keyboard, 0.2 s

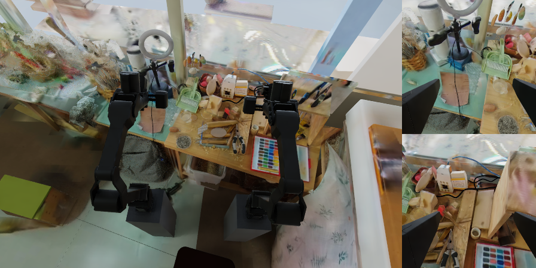R 254 669 533, 7 63 78, 100 0 -9, 86. L -207 663 567, 7 62 78, 100 0 -8, 86. Camera 1039, 0 86 51, 100 0 0

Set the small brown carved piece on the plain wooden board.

R> a2 f1 w2 q1
